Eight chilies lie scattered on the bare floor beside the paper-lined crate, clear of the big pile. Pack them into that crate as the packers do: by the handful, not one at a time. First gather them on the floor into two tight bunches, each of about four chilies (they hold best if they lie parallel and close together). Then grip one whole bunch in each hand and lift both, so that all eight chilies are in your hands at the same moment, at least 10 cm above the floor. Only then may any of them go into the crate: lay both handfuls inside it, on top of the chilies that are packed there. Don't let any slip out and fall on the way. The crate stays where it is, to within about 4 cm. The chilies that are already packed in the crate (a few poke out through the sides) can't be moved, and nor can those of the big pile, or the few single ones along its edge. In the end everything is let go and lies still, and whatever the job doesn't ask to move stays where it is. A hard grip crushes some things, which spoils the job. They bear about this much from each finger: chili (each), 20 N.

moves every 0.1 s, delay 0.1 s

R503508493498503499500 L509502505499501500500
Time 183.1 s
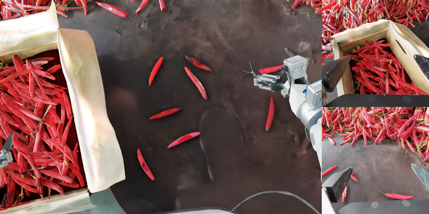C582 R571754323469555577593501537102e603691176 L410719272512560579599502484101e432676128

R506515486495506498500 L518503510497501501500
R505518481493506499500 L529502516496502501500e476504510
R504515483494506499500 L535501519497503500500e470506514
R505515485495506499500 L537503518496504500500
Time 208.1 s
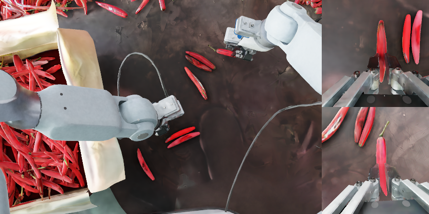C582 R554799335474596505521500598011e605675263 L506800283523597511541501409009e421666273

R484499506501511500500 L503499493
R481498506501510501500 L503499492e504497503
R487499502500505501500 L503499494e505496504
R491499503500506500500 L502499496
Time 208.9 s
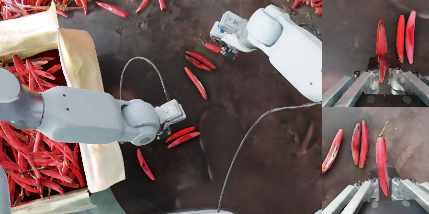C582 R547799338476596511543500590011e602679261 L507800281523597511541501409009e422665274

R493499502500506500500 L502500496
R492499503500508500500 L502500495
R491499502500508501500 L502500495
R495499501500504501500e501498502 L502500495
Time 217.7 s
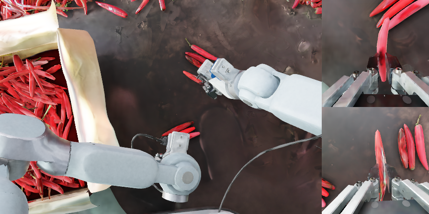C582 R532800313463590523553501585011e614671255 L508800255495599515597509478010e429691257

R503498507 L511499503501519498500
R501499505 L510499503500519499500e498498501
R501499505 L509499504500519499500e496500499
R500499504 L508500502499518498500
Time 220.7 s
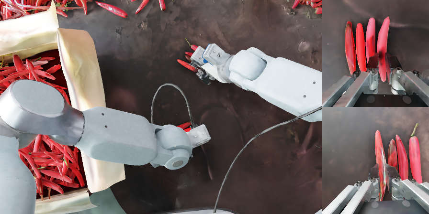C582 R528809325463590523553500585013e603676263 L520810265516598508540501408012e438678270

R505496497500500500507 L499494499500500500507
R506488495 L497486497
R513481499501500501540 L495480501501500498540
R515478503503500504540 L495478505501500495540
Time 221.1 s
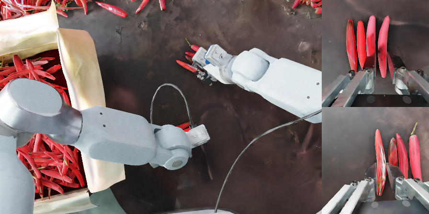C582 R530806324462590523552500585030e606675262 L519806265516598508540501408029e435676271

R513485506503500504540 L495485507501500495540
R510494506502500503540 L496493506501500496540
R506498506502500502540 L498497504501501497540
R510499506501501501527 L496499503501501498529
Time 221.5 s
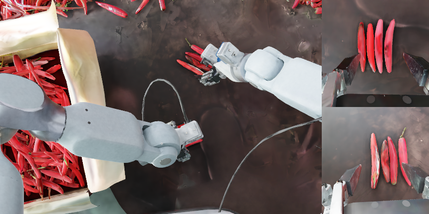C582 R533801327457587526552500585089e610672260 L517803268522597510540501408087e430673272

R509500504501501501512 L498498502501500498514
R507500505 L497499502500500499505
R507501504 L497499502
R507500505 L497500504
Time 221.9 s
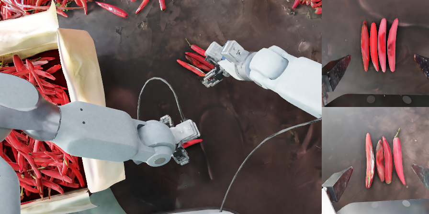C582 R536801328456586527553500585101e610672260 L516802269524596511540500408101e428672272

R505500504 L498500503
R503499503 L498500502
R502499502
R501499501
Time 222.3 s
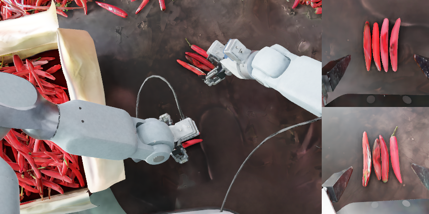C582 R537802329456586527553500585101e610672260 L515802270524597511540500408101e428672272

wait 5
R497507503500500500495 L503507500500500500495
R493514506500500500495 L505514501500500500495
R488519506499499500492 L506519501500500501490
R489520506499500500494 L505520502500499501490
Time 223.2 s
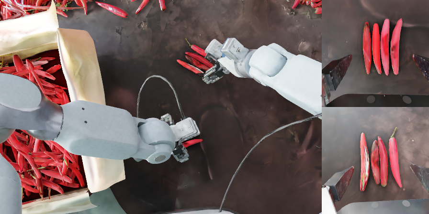C582 R534805331456586527552500585096e606674262 L517806271524597511540501408095e430674271

R494517505 L504516502500499500490
R497513501 L501512501500500500493e501511493
R499507500500500500490 L500507500500500500490e498508494
R498503499500499500495 L501503499499499500490
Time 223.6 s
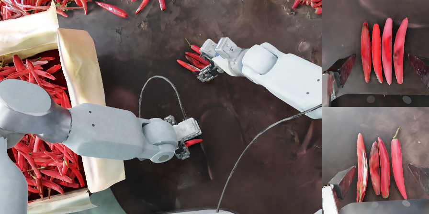C582 R532810333457586527553500585089e602678263 L518811271524597511540501408083e432677270

R498502499500499500490 L501501500500500500490
R498501499500500500490 L501501500500500500490
R498501499500500500490 L501500500500500500490
R498501499499500500490 L501500499500500500490
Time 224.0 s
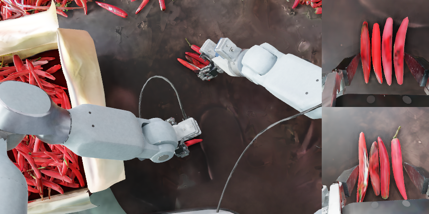C582 R532810333457586527553500585076e601678263 L518811271524597511540501408069e432678269

R499501499499500500490 L500500499500500500490
R499500500500500500490 L500500499500500500490
R500500500500500500490 L500500500500500500490
R500500500500500500490 L500500500500500500490
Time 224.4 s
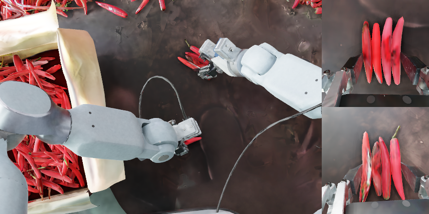C582 R532810332457586527553500585064e601678263 L518811271523597511540501408057e432678269

R500500500500500500490 L500500500500500500490
R500500500500500500490 L500500500500500500490
R500500500500500500490 L500500500500500500490
R500500500500500500490 L500500500500500500490
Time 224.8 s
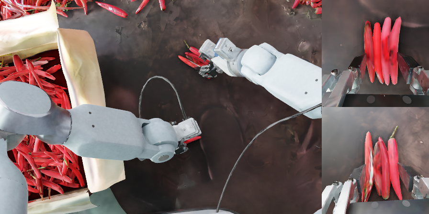C582 R532810332457586527553500585053e601678263 L518811271523597511540501408047e432678269

R500500500500500500490 L500500500500500500490
R500500500500500500495 L500500500500500500495
R500500500500500500495 L500500500500500500495
R500500500500500500495 L500500500500500500495
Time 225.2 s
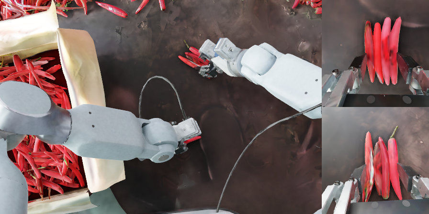C582 R532810332457586527553500585053e601678263 L518811271523597511540501408047e432677269

R500495500500500500505 L500489500500500500505
R500490500 L500479500
R500484500 L500468503500500498500
R500482500 L499463504501500497500
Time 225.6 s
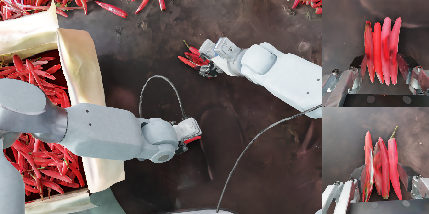C582 R532808332457586526552500585053e603676263 L517805271524597511540500408047e428674271

R499481501 L497461505501500497500
R497473497501499501500 L495452507502501494500
R496466493 L491444513504501491500
R493463488501497502500e523485486 L489440516504501490500
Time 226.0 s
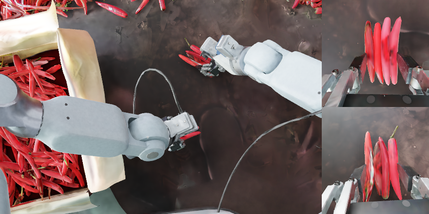C582 R533798330457586527552500585053e609671261 L514787275531594515540501408047e417664272

R489463485501496503500e521486485 L491439513503502490500
R491470485501497502500 L491448511504502491500
R493477487 L490458509503501492500
R493478490501498501500 L489464505502501494500
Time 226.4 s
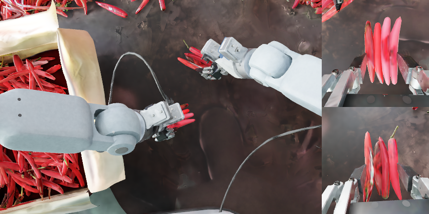C582 R530787324454585525549500587053e616666257 L509767280542589518539500408047e402651269

R496484494 L492475505502501496500
R498488497 L491479503501501496500
R498490497500499501500 L487482502501501497500e483480492
R499490498 L486482505502500497500e484480492
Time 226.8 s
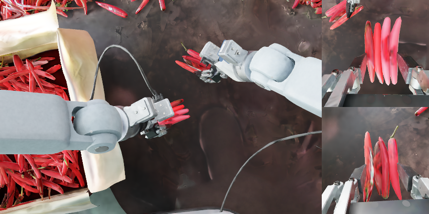C582 R529782322453585525547500588053e619664256 L505758282547586520538500408047e394643265

R499491498 L490485502501501497500
R499493498 L491489502
R499494499 L494491502501500499500
R500495501501499500500 L495493501
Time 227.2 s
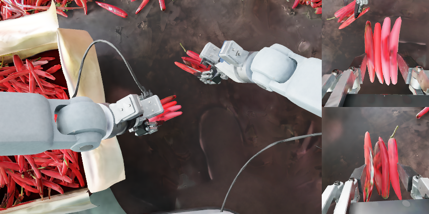C582 R528780320452585524546501589053e620662255 L501754283549585521538501407047e389638262

R501495501 L495494500500500499500
R501496500 L495495501500500498500
R500497499 L495495501
R500497499 L495496500
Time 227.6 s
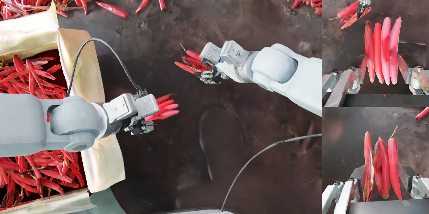C582 R528779320452584524546500589053e620662255 L499752283550584521538500408047e386636260

R501497500 L496495500501501499500
R501497501 L497496500
R501498501 L498498500
R501498501
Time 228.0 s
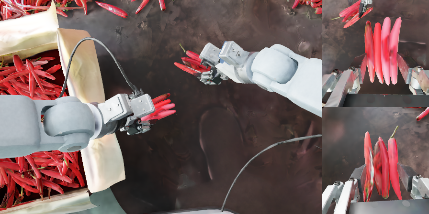C582 R528778320452584524545500589052e621661254 L498751283551583521537501407047e384635258

R501499501
R501499501
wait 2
R499490495500499501500 L492495500
R497481490500498501500 L484491501501500498500
R494473486501497501500 L475490502
R489469482501496502500 L469492500501500498500
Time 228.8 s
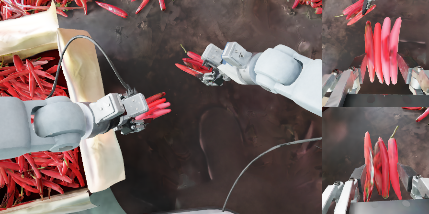C582 R528772317451584524544500590052e624658252 L492748283553582522537501407047e380632252

R489467481501496502500 L467492500501501497500e473492463
R487468480501496502500 L466496499e475496461
R485469479501496502500 L465498499
R484470478501495502500 L465499500501499499500
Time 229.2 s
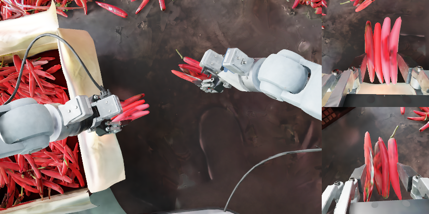C582 R524760309448583522540500592052e628653248 L479746282556580522536500407047e371629239

R488479485501497502500 L475500501
R485482484500497502500 L474501501
R481482479500496501500 L470500501500500499500
R476479476501495502500 L462502502
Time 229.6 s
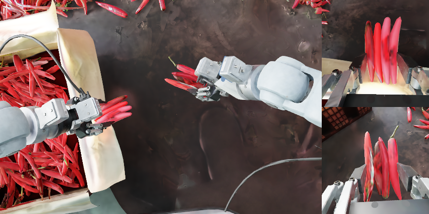C582 R519752302446582520535500594052e630650246 L468745281557579522535500406047e366627227

R482485484501496502500 L473502503e491503473
R481490484501497501500 L473501504501500500500e493504474
R476491481501496501500 L469500504
R467489473500495503500 L461502506
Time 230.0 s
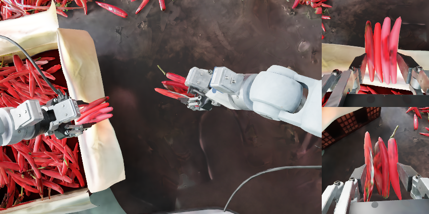C582 R511747295444580519531499595052e629650247 L457745281558579522535500406047e363627217

R477493481500496502500 L473501505
R477497481499496501500e493503513 L473501506500499499500
R472500480500496501500e489507517 L470500507
R465499476500495502500 L460503510
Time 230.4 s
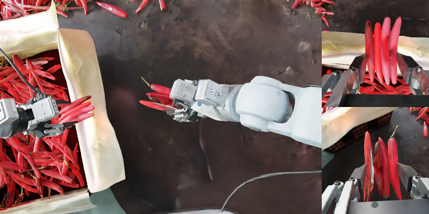C582 R501745287441579516526499596052e627653250 L446745282559578521535500406047e362627209

R477499482500497501500 L472501508
R476500483500497501500 L473501509501500501500e499504490
R471501482500496501500 L470500511e499505492
R464500477499495502500e480512524 L463502514
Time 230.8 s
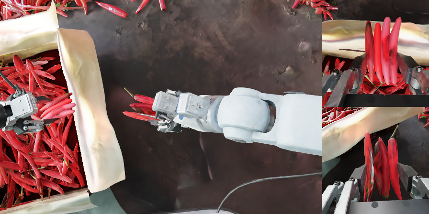C582 R491745281440578514522499598052e622657256 L435745284559578521533500406047e361628205

R476500484499497501500e485503521 L473502510
R476500486500497501500 L473502511
R470500485500496501500 L470500514500501500500
R464501480500495501500 L464500520
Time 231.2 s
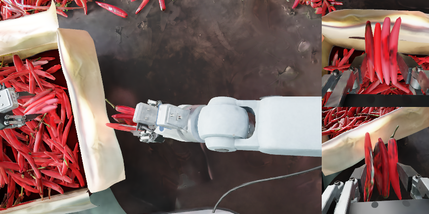C582 R480744274438578511518500598052e614660263 L424746287560578521533500405047e361628205

R476501488e478503522 L473500516
R476501489499498500500e476499525 L474503514
R471501490500496500500 L473504515
R464501485500495501500 L466507518499500502500
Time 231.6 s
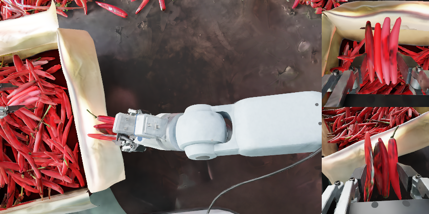C582 R469744269437577508513500599052e604664271 L414746293560578521532500405046e362628209

R476502490 L474506513
R475501491500498500500e471498522 L484515511499499505500e502508511
R469501492500497500500e463496527 L491527508498499507500e503510515
R463499490501495500500 L494532509498500507500
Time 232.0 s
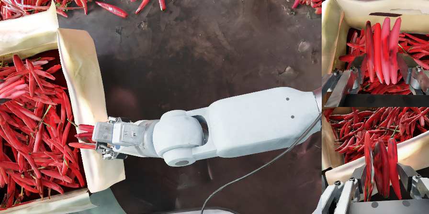C582 R457744264436577505509501600052e593667277 L407752297555582519532501405046e363629215

R476502494 L494523506498500505500
R474501493500498500500 L496521502498499506500
R469502492500497500500e462494519 L499525501498499507500
R462499489500496501500e454490522 L505528500498500506500
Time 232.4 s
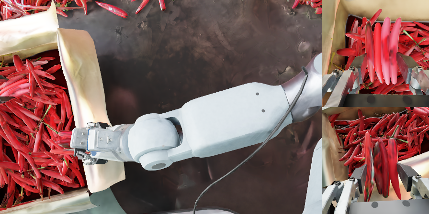C582 R446745260436577502506502600052e580668283 L405761299547586517533501406046e364632221

R476501496502497500500 L504520499498500504500
R476504495501498500500 L500516499498500504500
R470505493500497500500e461493511 L500516501499500504500
R463504489500496500500e453491512 L502518501498500504500e504510508
